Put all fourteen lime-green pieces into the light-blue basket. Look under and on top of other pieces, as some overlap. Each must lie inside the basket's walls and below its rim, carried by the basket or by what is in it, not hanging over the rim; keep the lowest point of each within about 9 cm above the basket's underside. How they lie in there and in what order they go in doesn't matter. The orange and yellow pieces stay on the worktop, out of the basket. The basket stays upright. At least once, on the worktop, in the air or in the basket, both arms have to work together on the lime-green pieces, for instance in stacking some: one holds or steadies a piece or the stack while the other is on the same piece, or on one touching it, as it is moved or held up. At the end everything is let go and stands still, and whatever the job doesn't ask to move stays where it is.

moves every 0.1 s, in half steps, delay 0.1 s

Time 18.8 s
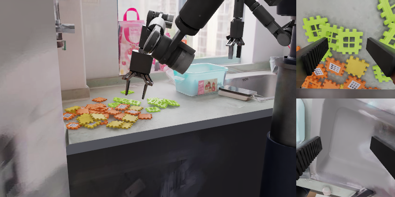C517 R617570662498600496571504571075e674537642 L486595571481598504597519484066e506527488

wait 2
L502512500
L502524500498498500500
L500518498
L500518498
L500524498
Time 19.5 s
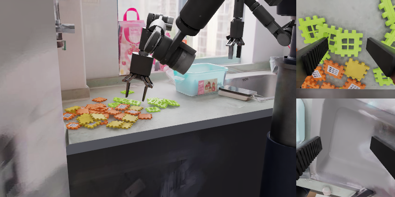C517 R617570662498600496571504571075e674537642 L486598571481598504597519485066e507528488

L500518498
L500512498
L500510500
L500506500500500498490
L500498500500500498490
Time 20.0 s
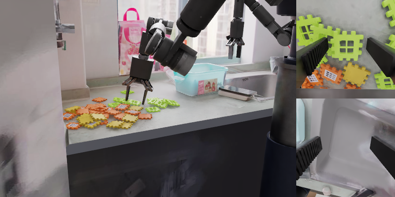C517 R617570662498600496571504571075e674537642 L486601571481598504597519484066e507529487

L500494500500498500473
L500494498500498500480e508508499
L502480498500500500485
L504472498500498500485
L521456514508498493485
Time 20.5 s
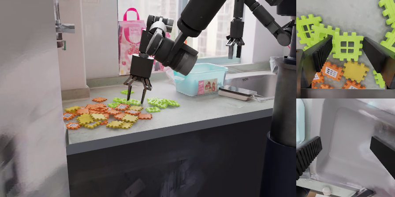C517 R617570662498600496571504571075e674537642 L487599570482598503597519484053e508529488

L538446529515496487490
L556440544517494485490
L570438553517496485490
L579436560517496485490
L579438560517496485490e508484523
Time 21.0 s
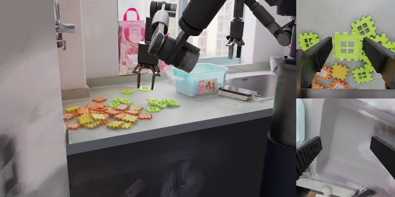C517 R617570662498600496571504571075e674537642 L500585579493599515599509490053e510528491

L579438560519496484490e504482520
L575438556517496487490
L577438556517496487490
L581438558517496485490
L581438558517496485490e502476522
